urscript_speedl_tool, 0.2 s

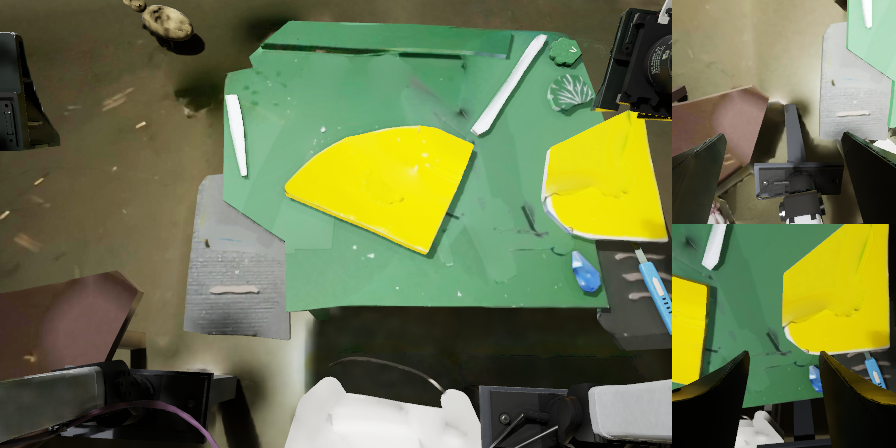R 323 518 299, 9 87 48, 98 1 -20, 52. L -358 430 229, 3 88 47, 100 -2 -4, 87. Camera 739, -4 96 28, 100 4 0

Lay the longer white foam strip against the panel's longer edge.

speedl(in_tool([0.035, -0.051, 0.125, -0.09, 0.03, 0.16]), a=5) # right
rq_move(103) # right
speedl(in_tool([0.000, 0.000, 0.000, 0.00, 0.00, 0.00]), a=5) # left
rq_move(0) # left
